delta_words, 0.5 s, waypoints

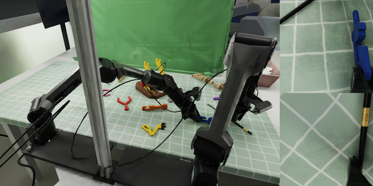R 414 503 591, 1 100 -1, -88 1 -47, 27. L 258 517 606, 71 65 -27, -35 -1 -94, 8. Camera 531, 0 54 84, 100 0 0

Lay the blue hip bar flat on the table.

R left 22 up 74 away 30 tipaway 8 ccw 13 tipright 3 open 12 L left 28 up 25 near 20 tipnear 14 ccw 3 tipleft 5 close 8
